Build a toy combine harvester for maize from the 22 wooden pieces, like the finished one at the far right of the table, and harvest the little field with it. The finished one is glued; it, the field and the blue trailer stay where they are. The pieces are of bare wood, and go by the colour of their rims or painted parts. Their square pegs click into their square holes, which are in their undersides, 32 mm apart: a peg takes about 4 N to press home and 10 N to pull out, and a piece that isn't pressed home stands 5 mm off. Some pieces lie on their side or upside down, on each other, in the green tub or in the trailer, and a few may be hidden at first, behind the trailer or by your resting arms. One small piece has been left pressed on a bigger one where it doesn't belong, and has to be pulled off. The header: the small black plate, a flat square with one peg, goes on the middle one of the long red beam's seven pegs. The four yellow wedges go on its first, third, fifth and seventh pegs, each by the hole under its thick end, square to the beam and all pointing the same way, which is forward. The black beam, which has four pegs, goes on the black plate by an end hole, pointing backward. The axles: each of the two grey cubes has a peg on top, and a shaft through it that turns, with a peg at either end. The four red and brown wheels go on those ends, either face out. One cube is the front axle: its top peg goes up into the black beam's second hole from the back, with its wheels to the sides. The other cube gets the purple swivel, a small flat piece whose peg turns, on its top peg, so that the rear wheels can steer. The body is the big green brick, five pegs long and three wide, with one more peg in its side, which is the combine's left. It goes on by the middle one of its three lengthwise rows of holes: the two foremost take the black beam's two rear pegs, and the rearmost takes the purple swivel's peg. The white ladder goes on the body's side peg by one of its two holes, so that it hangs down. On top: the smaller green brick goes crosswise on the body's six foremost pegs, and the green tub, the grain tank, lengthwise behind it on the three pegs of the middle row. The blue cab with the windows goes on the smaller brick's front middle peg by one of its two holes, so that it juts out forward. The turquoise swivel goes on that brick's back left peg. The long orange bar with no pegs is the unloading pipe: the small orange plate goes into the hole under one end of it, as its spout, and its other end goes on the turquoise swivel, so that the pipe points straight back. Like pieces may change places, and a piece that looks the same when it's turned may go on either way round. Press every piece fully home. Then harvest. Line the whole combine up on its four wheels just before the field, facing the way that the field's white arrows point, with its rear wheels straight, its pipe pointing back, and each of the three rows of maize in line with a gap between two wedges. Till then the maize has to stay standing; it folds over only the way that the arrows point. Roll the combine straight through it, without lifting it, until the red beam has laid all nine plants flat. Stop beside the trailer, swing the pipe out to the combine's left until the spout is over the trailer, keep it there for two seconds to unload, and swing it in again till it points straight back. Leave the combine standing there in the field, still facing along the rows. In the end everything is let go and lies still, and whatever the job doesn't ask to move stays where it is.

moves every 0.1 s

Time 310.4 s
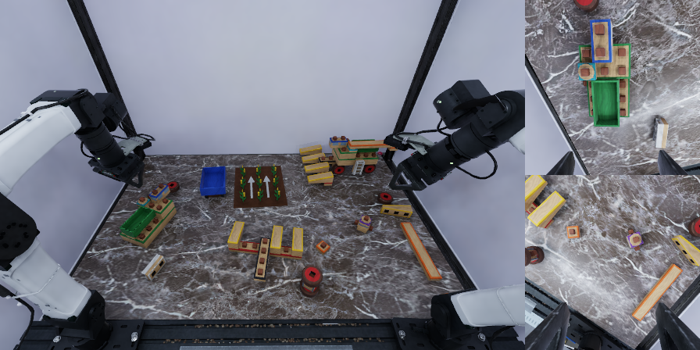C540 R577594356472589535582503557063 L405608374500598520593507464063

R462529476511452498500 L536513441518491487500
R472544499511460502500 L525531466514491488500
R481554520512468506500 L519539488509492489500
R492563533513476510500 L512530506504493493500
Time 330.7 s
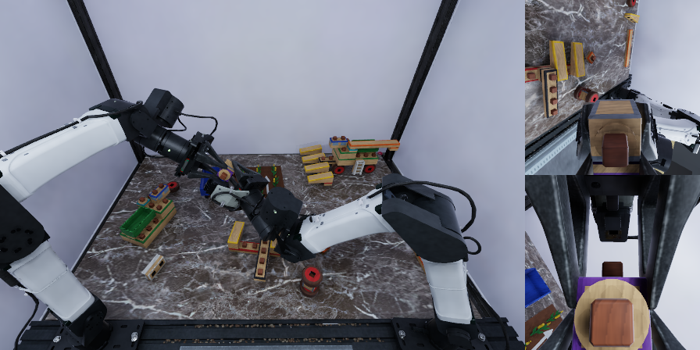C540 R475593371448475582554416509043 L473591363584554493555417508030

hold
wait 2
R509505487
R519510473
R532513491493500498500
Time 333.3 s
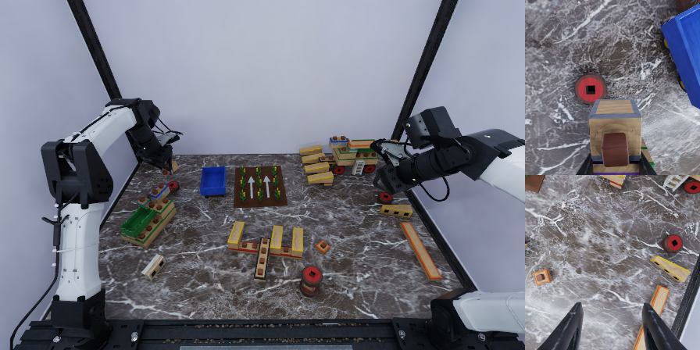C540 R576606366487582556593490535043 L411633418511598518593496464030

R522544455473515505500 L483550513499504508490
R511534470479509503500 L487539507499503505490
R505528480484505501500 L488530505499502504490
R503523488488503500500 L488526504499501503490
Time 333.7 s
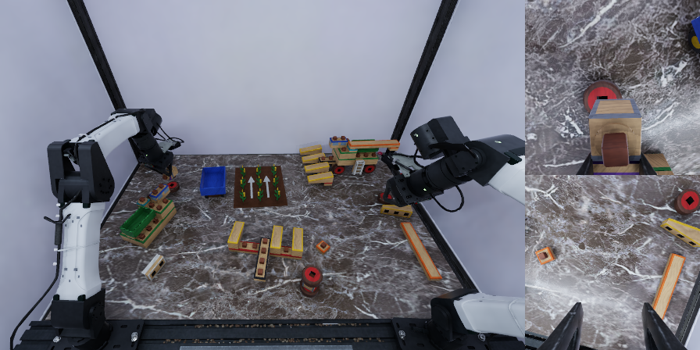C540 R579610359488587547596498528043 L408640421508598519592499462030

R502521491489502499500 L487526501498501503490
R503521492490502499500 L489525498497500502490
R503521493490502499500 L492522497496501502490
R502518494492501499500 L495519497497501502490
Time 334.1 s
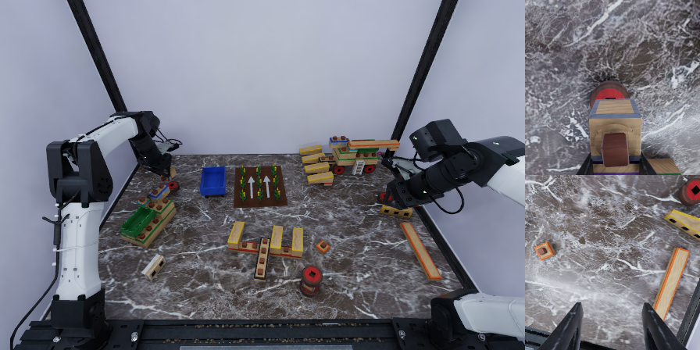C540 R580612357489589545596499527043 L406642421508598519592500462030

R501511496495501499500 L496517497497501502490
R500506499 L496517497497500502490
L496517496496500502490
L496515496496500502490
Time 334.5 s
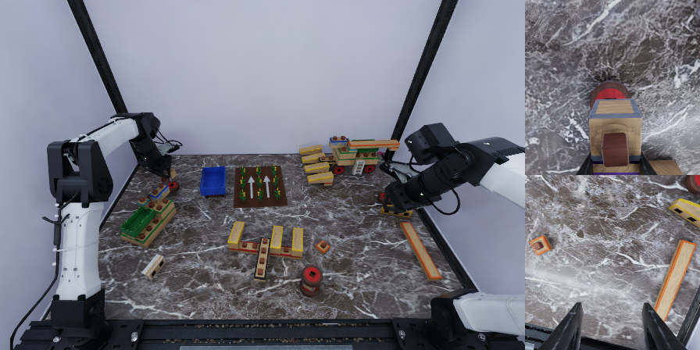C540 R580616357490591539597500526043 L406643421507598519592500461030

L497512498497500501490
L498508498
L498503499
hold
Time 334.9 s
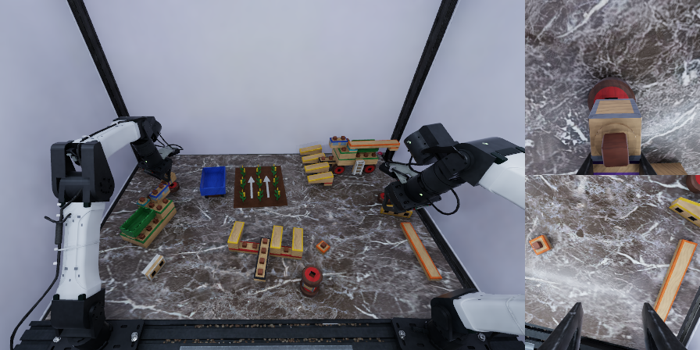C540 R580616357490592539597500526043 L405647420506599516592500461030

L500498501
L501498501
L501498501
L501498501
L501498501
L501498500
L501498500
L501498500
L501498501
L501498501
L501498501
L501498500
L501498500
L500498501
L499500501
L499503501
L499505502
L498508502
L498507502
L499508501
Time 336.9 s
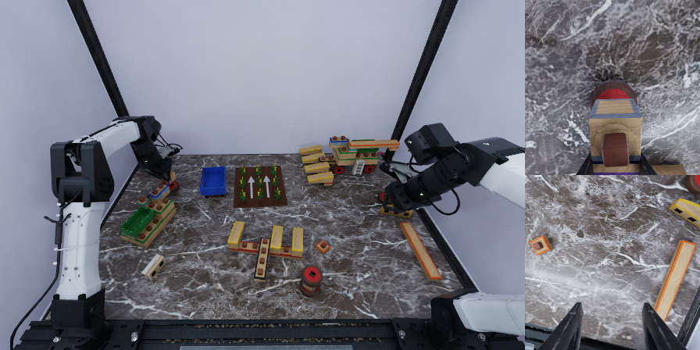C540 R580616357490591540597500526043 L405646421506598517592501461030

L498508500
L498508500
L498508499
L498508499
L499508499
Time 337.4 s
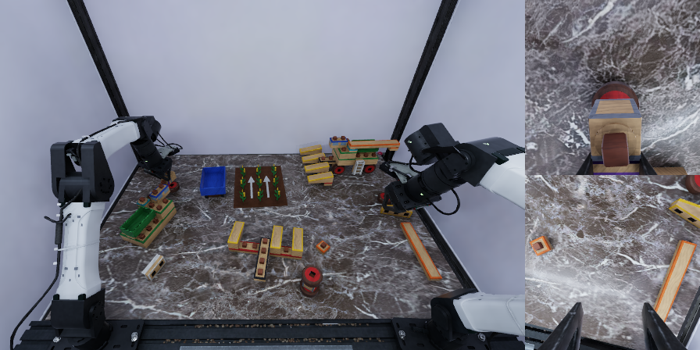C540 R580616357490591540597500526043 L404647422506598518592501462030

L499507498
L500506497
L501503498
L501500499
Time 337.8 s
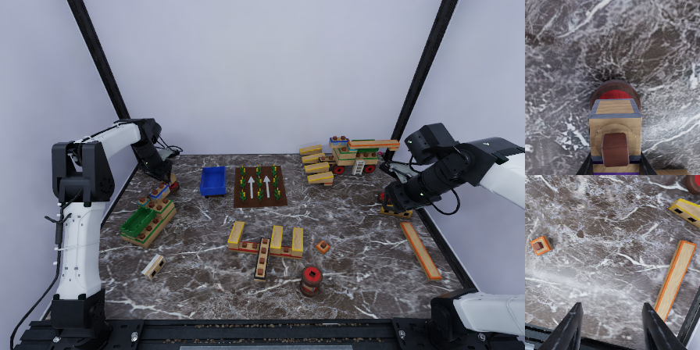C540 R580616357490591540597500526043 L404649421506598516592500462030

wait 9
L500501500
L500503500
L500503500
L500502500
hold
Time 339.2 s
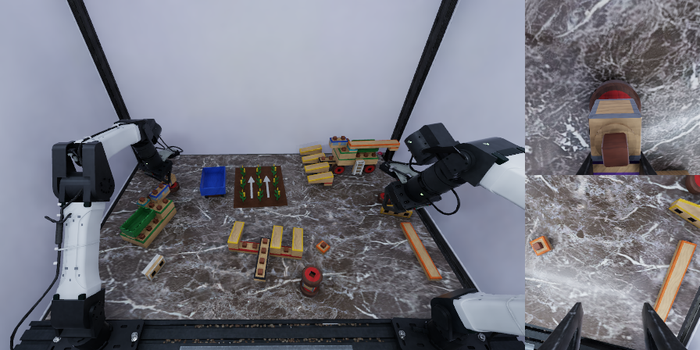C540 R580616357490591540597500526043 L404649421506598516592500461031

hold
hold
hold
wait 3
L500500500500503500490
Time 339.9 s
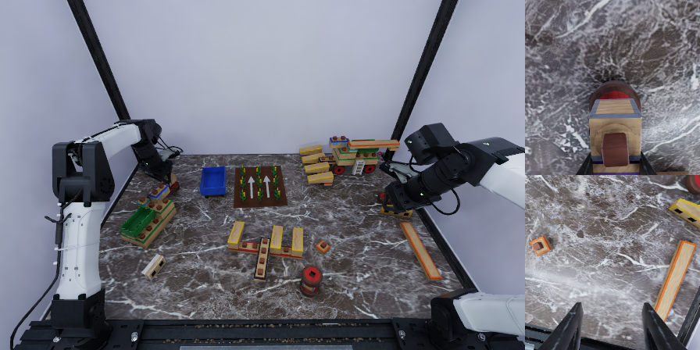C540 R580616357490591540597500526043 L404649421507598516592500461031

L499500500500505501490
L499500500500504501490
hold
hold
